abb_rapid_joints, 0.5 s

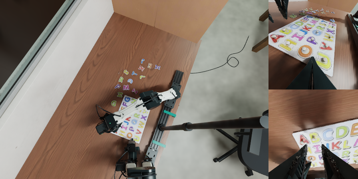R joints 51 139 120 -70 0 60, 301 111 57, 1 0 -100, -15 -99 0, 37. L joints 26 94 9 -12 62 89, 155 165 19, 34 -81 -47, -89 -44 13, 0. Camera 166 119 1115, 11 -27 -96, -92 -39 0
T_ROB_R: MoveAbsJ [50.8,139.1,119.7,-69.9,-0.2,59.7], vmax, fine, tool0;
T_ROB_R: g_MoveTo 36.6;
T_ROB_L: MoveAbsJ [25.6,93.8,8.6,-11.9,61.8,88.9], vmax, fine, tool0;
T_ROB_L: g_MoveTo 0.0;

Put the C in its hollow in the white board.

T_ROB_R: MoveAbsJ [42.6,123.2,101.0,-63.2,-0.2,69.6], vmax, fine, tool0;
T_ROB_R: g_MoveTo 37.1;
T_ROB_L: MoveAbsJ [25.7,94.2,8.7,-12.0,54.7,88.6], vmax, fine, tool0;
